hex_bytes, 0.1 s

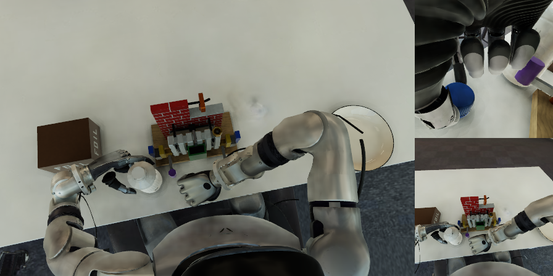R -24 701 68, -9 98 18, 83 -2 55, 29, tips -6 -70 137, -7 -113 137, 3 -76 82, 19 -75 79, 34 -83 75. L -161 653 91, 72 57 -38, 54 -13 83, 68, tips -16 58 136, -16 140 130, 1 81 78, 15 83 79, 31 83 74. Camera 718, 0 96 28, 100 0 0

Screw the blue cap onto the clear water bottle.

8058007DE800800800C828008008008008008008008008008008008008008008007FC8097F07F080180529A800800800800800800800800800800800800800800800
